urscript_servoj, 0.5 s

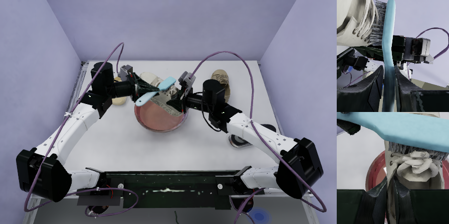R joints 34 79 53 13 -29 2, 299 4 235, 42 89 -20, 88 -45 -15, 7. L joints -15 77 63 -6 51 -83, 297 58 310, 35 -91 -23, 22 -15 96, 16. Camera -111 12 849, 50 0 -86, 0 -100 0
servoj([0.5970, 1.3707, 0.9210, 0.2206, -0.5077, 0.0327]) # right
rq_move(236) # right
servoj([-0.2701, 1.3458, 1.0929, -0.1128, 0.8851, -1.4451]) # left
rq_move(207) # left

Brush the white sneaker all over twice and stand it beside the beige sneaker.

servoj([0.5984, 1.3711, 0.9226, 0.2256, -0.5101, 0.0293]) # right
rq_move(255) # right
servoj([-0.0531, 1.3259, 1.0504, -0.0942, 0.8796, -1.3648]) # left
rq_move(255) # left
